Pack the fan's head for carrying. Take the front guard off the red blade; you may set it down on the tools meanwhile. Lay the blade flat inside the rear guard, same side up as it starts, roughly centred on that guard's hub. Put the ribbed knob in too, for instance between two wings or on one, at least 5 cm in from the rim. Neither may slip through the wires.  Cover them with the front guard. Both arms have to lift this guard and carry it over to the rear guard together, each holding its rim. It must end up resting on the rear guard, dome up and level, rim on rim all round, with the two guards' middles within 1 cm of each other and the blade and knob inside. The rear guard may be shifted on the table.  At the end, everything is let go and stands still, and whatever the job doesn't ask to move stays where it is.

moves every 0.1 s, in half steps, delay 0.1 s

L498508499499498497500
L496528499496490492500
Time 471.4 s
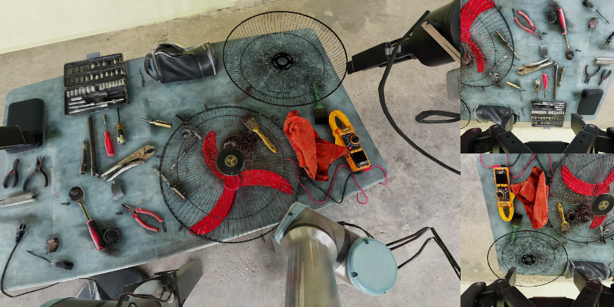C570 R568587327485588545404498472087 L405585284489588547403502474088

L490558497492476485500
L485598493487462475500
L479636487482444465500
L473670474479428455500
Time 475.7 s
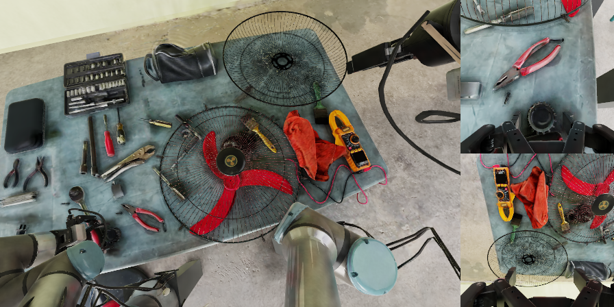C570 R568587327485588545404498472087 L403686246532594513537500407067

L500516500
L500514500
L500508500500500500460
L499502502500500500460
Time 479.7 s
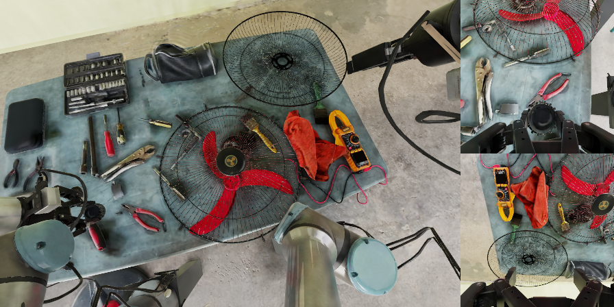C570 R568587327485588545404498472087 L406651266529595511543498410046

L536448745492474510490
L535462696495480509490
L556466716495476509490
L580472737497474510490
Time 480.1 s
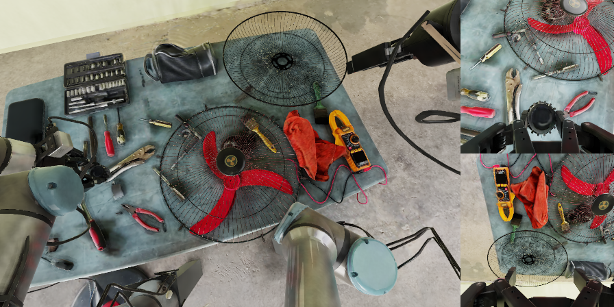C570 R568587327485588545404498472087 L410645292524596511551497414046

L570480691498480508490
L601486720498476508490
L634494740500472506490
L616498693501478504490
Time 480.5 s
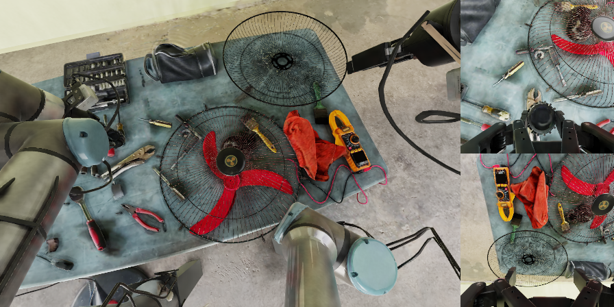C570 R568587327485588545404498472087 L420642318520597512559497420046

L652506716503474505490
L689516726503472503490
L660516681503476503490
L698526693504474501490
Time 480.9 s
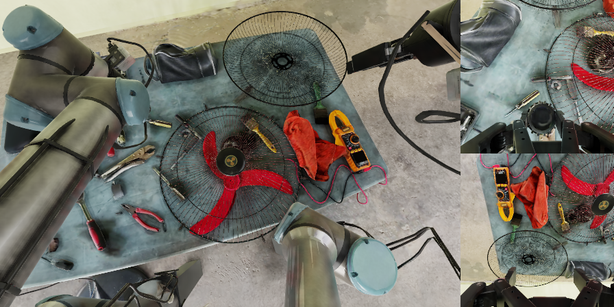C570 R568587327485588545404498472087 L436642341517597514567499426046

L651522638504480501490
L692532653504476499490
L732544658507474498490
L694538627505478497490
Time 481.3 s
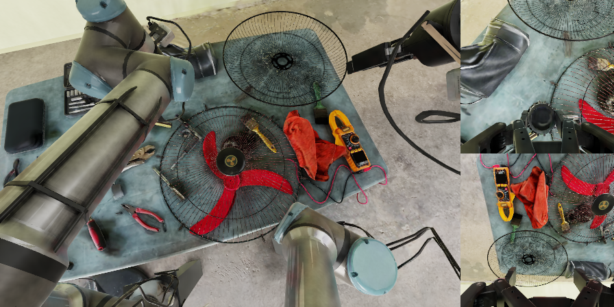C570 R568587327485588545404498472087 L460645364515597518575501434046

L730550628507476498490
L752558618508474496490
L704550590506480496490
L727558585506478494490
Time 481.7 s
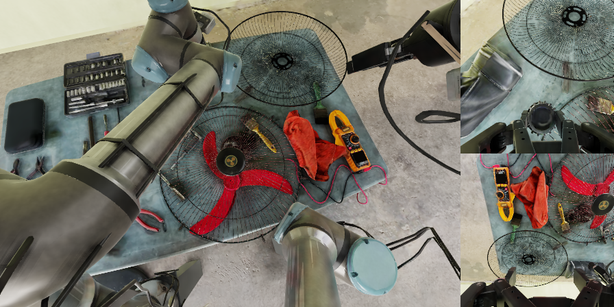C570 R568587327485588545404498472087 L488651379514596522581501442046

L734562570506478494490
L747568562507476492490
L694556544506482494490
L683554532504482493490
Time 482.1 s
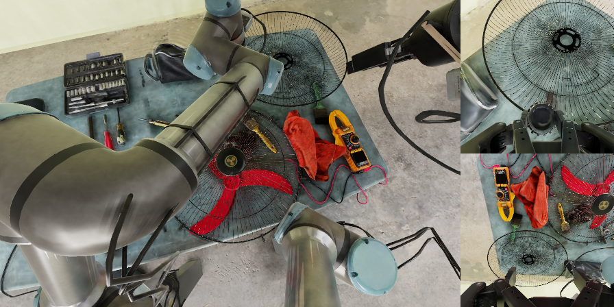C570 R568587327485588545404498472087 L515658387515595526586500449046

L663550522504486493490
L644546516504488493490
L615538510504490495490
L576528506503494497490
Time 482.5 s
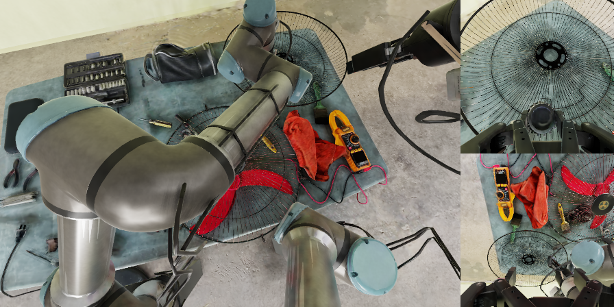C570 R568587327485588545404498472087 L534663390516594529589499454046

L543518504
L522512503
L510508501
L504506501
